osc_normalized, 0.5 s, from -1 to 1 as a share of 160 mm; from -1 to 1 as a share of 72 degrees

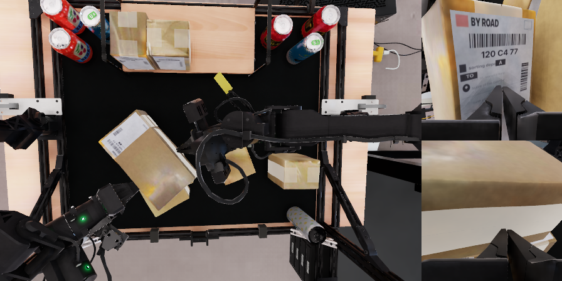R -53 39 243, -29 84 -45, 92 38 12, 0. L -134 131 249, 37 -76 -53, -43 37 -83, 0. Camera 6 6 751, -8 -7 -99, 0 -100 7

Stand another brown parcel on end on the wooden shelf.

[0.467, -0.266, -0.148, -0.195, 0.388, -0.311, 1.00, 0.588, -0.180, -0.133, -0.162, 0.398, 0.343, 1.00]
